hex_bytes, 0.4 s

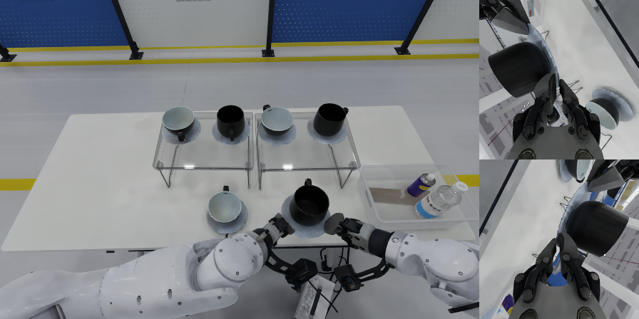R 218 617 224, -59 59 55, -51 -80 32, 6. L 104 615 225, 59 59 55, -51 80 -31, 5. Camera 780, -2 82 57, 100 2 0

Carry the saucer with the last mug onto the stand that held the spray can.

5978FE88980780C7FBFFF672656951800800800FFF
